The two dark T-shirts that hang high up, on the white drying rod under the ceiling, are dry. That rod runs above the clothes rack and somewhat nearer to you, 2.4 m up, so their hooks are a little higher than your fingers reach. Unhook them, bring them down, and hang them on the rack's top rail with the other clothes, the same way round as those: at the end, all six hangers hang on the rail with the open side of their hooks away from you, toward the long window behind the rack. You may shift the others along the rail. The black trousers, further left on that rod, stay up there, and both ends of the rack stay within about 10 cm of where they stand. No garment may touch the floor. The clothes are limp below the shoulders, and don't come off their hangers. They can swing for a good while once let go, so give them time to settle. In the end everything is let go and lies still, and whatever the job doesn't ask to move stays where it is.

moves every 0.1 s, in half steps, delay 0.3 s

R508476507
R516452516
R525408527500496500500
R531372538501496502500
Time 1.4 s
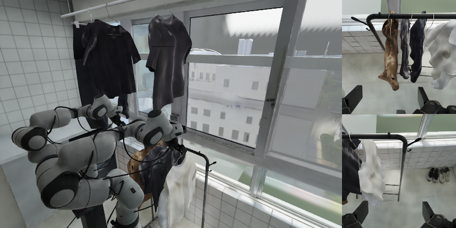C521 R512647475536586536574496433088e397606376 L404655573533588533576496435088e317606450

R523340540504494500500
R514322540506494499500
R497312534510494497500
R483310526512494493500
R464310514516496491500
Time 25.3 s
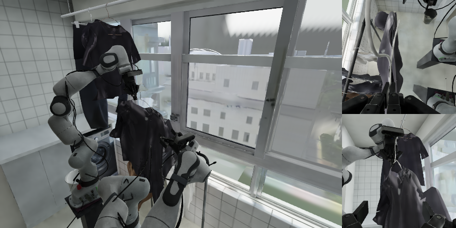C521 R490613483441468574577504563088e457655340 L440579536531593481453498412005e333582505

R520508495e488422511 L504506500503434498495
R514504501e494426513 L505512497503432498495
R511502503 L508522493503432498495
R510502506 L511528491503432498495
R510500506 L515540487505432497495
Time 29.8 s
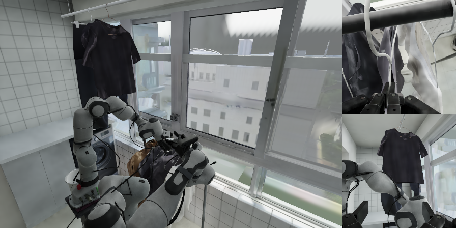C521 R494615481441469574577504563088e452637342 L490707567527594522563500422005e382584513

hold
hold
hold
hold
hold
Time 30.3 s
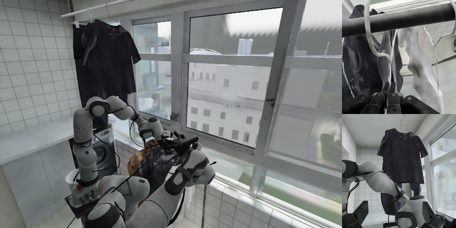C521 R494615481441469574577504563088e452637342 L490707568527594522564500423005e382584513

hold
hold
hold
hold
hold
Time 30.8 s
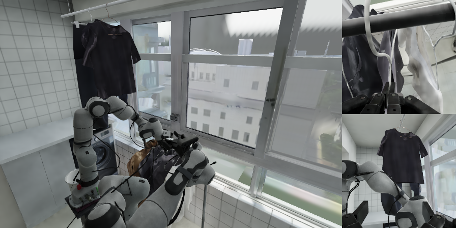C521 R494615481441469574577504563088e452637342 L491707568527594522564500423005e382584513

hold
hold
hold
hold
hold
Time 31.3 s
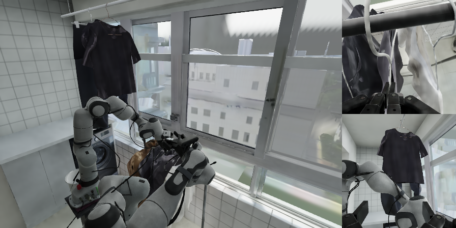C521 R494615481441469574577504563088e452637342 L491707568527594522564500423005e382584513

hold
hold
hold
hold
hold
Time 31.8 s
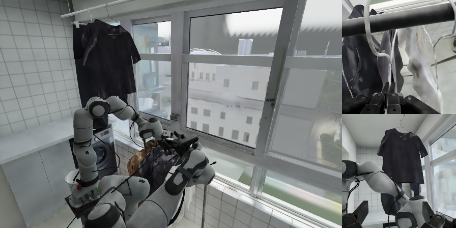C521 R494615481441469574577504563088e452637342 L491707568527594522564500423005e382584514

L508514509
L518526520
L524536525
L530542529
L530544529
L529544527
L525546523
L520546519
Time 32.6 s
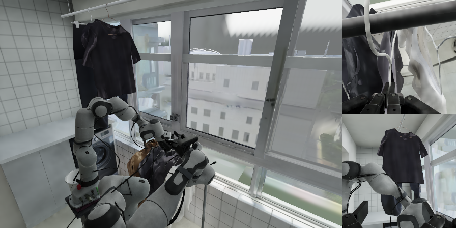C521 R494615481441469574577504563088e452637342 L493712571527594522563500423005e386586517

L517546513
L515546510
L513534506
L512520505
L509510504
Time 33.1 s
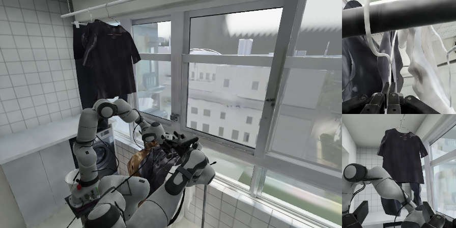C521 R494615481441469574577504563088e452637342 L495720573528594522563499423005e391590521

L505508504
L504508502
L504508502
L504508502
L504508502
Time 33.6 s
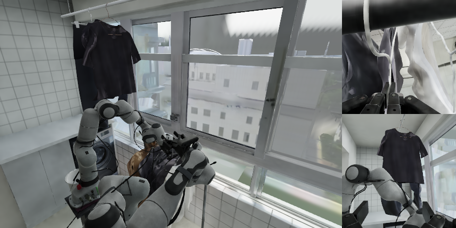C521 R494615481441469574577504563088e452637342 L496721573528593522564499423005e393591523

L503506501
L503506501
L500504500
L497504499
L496502498
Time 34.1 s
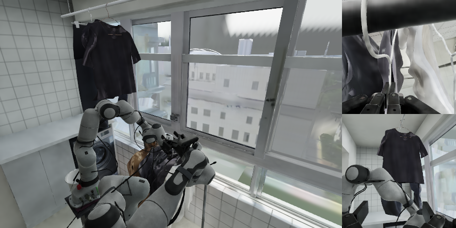C521 R494615481441469574577504563088e452637342 L497722574528593523564500423005e394591522

L494502497
L494502497
L494502497
L494502497
L494502497
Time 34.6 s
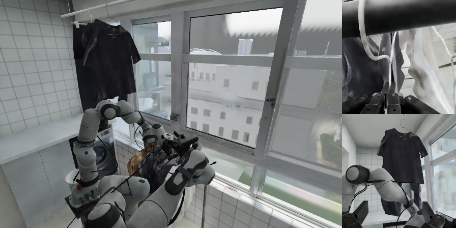C521 R494615481441469574577504563088e452637342 L497722574528593523564500423005e394592523

L494502497
L494502497
L494502497
L494502497
L494502497500502500530
L494502497500502500531
L495502499500502500529
L503494501502500499520
L507488505501500497512
L508488507
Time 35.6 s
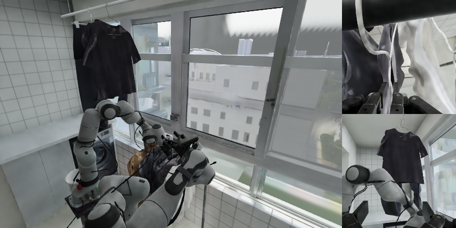C521 R494615481441469574577504563088e452637342 L495724573527594522563500423024e394592523

L508488507
L508488507
L506490503
L504494502
hold
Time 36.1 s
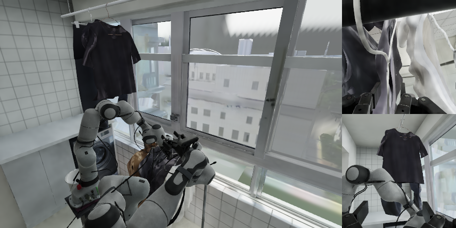C521 R494615481441469574577504563088e452637342 L496723573527594522563500423035e394592523

hold
hold
hold
hold
hold
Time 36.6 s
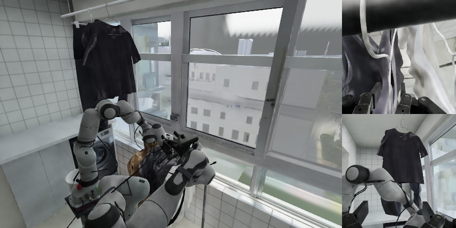C521 R494615481441469574577504563088e452637342 L496722574528593523563500423035e394592523

hold
hold
hold
hold
hold
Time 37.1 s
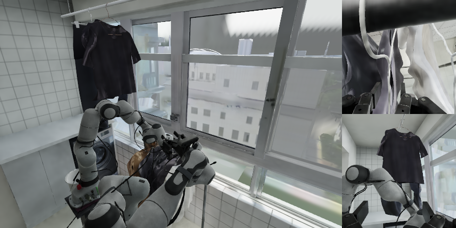C521 R494615481441469574577504563088e452637342 L496722574528593522564499423035e394592523

hold
hold
hold
hold
hold
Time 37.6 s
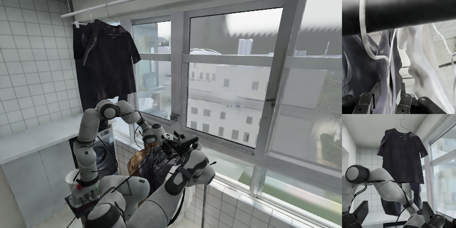C521 R494615481441469574577504563088e452637342 L496722574528593522563500423035e394592523

hold
hold
hold
hold
hold
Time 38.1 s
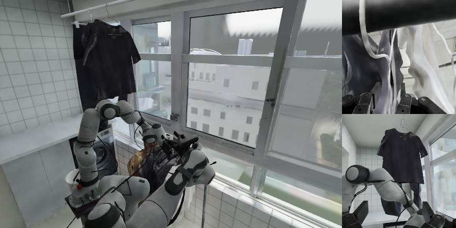C521 R494615481441469574577504563088e452637342 L496722574528593522563500423035e394592523

hold
hold
hold
hold
hold
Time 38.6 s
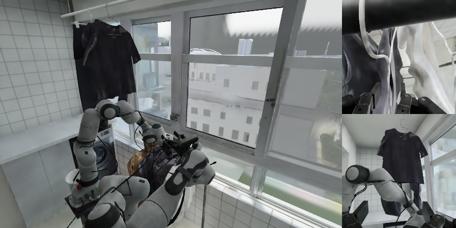C521 R494615481441469574577504563088e452637342 L496722574528594522563500423035e394592523

hold
hold
hold
hold
hold
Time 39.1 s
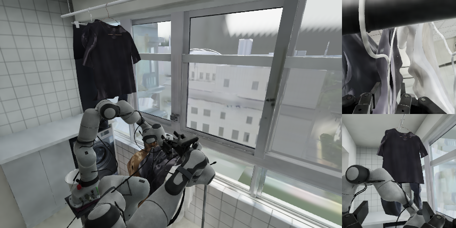C521 R494615481441469574577504563088e452637342 L496722574528593522563499423035e394592523

hold
hold
hold
hold
hold
hold
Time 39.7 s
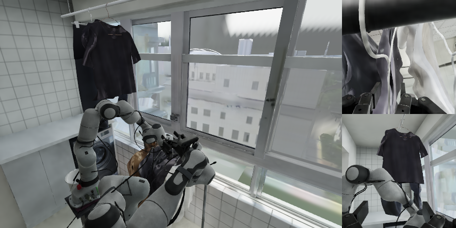C521 R494615481441469574577504563088e452637342 L496722574528593522563499423035e394592523

hold
hold
L493476495500500500540
L487454489500500500540
L478428482502500499540
L467408480503500501540
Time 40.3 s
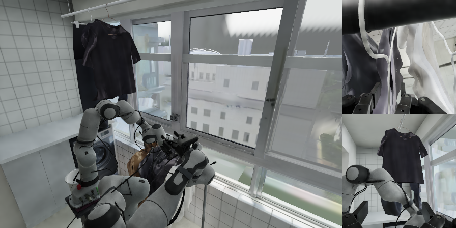C521 R494615481441469574577504563088e452637342 L496722574528594522564499423038e393591522

L455396478502500503533
L447390475503500505525
L431374477505500504516
L420360477505498501508
L402342482508496498500
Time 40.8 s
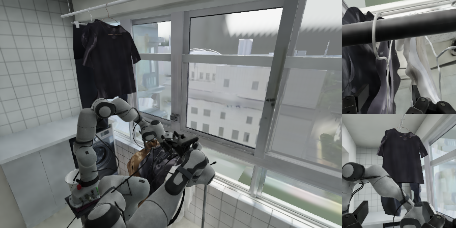C521 R494615481441469574577504563088e452637342 L496710571531593522563497423080e385586516

L388328486511496496500
L377320490512494493500
L370320491514494492500
L368322495513492490500
L370326494513492490500
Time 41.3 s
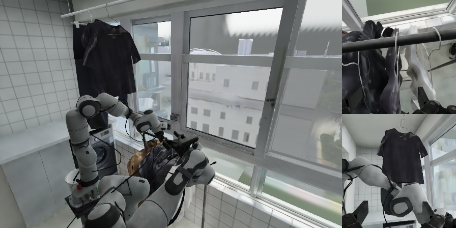C521 R494615481441469574577504563088e452637342 L486686570533591525564498423088e369580503

L372328495514494488500
L375332496514494488500
L378334496513494486500
L381336497513494486500
L382336499513494486500
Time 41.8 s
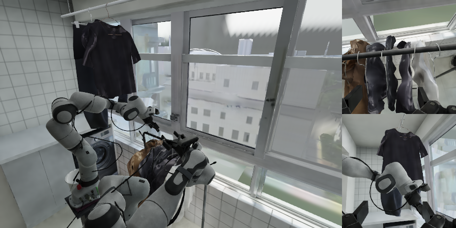C521 R494615481441469574577504563088e452637342 L465650573540584536568500426088e342581482

L383336501513494486500
L386334503513494486500
L389332504514494485500
L389332504515494487500
L387334505515492487500
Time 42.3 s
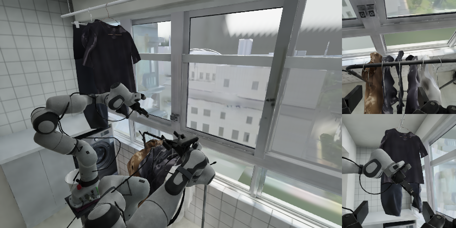C521 R494615481441469574577504563088e452637342 L446619575547575546570499429088e325590468

L386336506517492486500
L383336505517492486500
L380338504519492485500
L377340504519490485500
L374342501521490484500
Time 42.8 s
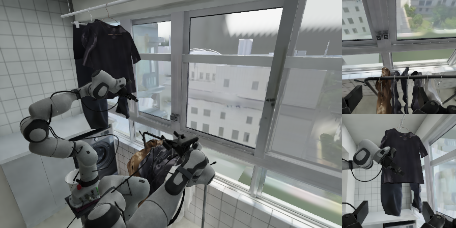C521 R494615481441469574577504563088e452637342 L427587576555562556572498431088e317599460

L371346500522490485500
L368350500523490484500
L366352499522490483500
L361356499524490482500
L359358500524490482500
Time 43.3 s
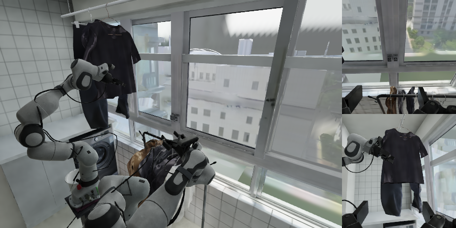C521 R494615481441469574577504563088e452637342 L407557575560545567575498434088e312604456

L356360502526490481500
L356360507527490480500
L355360509528490477500
L356362514528490477500
L356362518529492479500
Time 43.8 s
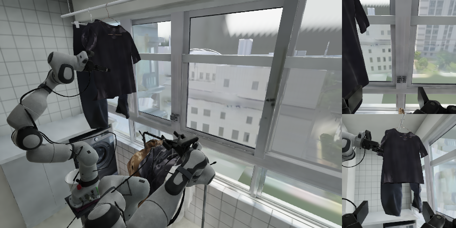C521 R494615481441469574577504563088e452637342 L382530574561523576578499437088e309608455

L357362520529494479500
L358362526531494478500
L360360534531494478500
L371364544527494480500
L382366552527494482500
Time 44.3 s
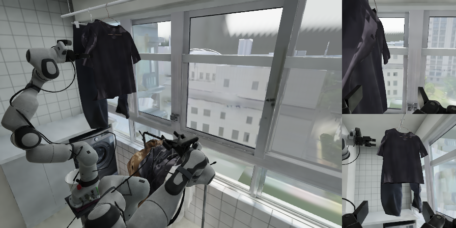C521 R494615481441469574577504563088e452637342 L357507573559500581581499441088e306609457

L414382559520496486500
L441396562516496491500
L470428552507496496500
L485452538
L493470527
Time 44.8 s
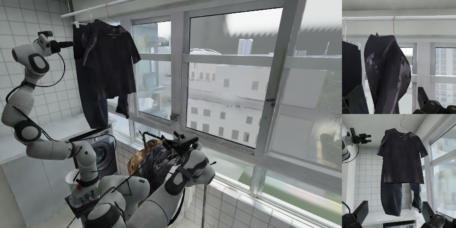C521 R494615481441469574577504563088e452637342 L333484578556476580582498442088e302606468

L490482519
L491490517
L491494517
L493496516
L498498513
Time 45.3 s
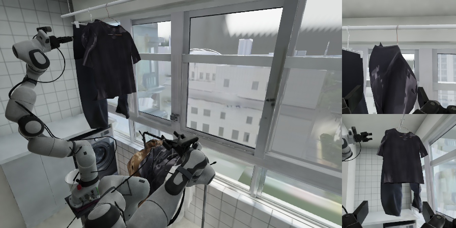C521 R494615481441469574577504563088e452637342 L332478581555474580582499443088e303602474

L501500506
hold
hold
L500504496
L501504497
